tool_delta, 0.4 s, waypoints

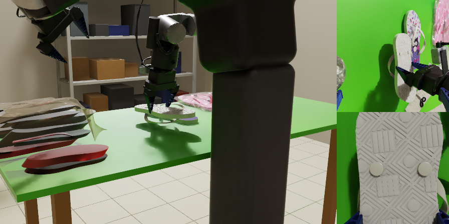R -34 284 1249, -18 95 24, 75 -3 66, 70. L -281 66 1123, 36 69 62, 57 -69 44, 102. Camera 347, 0 23 97, 100 0 0

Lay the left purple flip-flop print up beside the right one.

R521497446501501500483 L501499500499499499501
